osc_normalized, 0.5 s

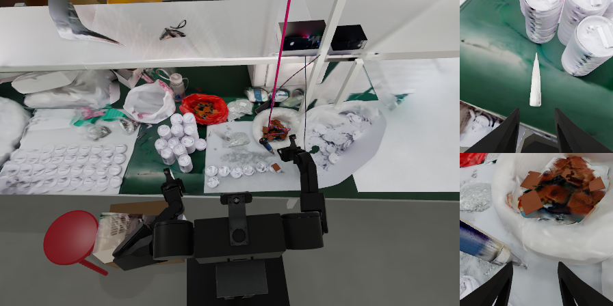R 522 -297 61, 68 37 -64, 28 -93 -24, 47. L 366 282 92, 65 17 -74, 26 -97 1, 37. Camera -182 32 1351, 48 -3 -88, -8 -100 -1

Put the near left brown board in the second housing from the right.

[0.344, 0.042, 0.029, -0.054, -0.052, 0.062, 0.04, 0.000, 0.000, 0.000, 0.000, 0.000, 0.000, 0.24]
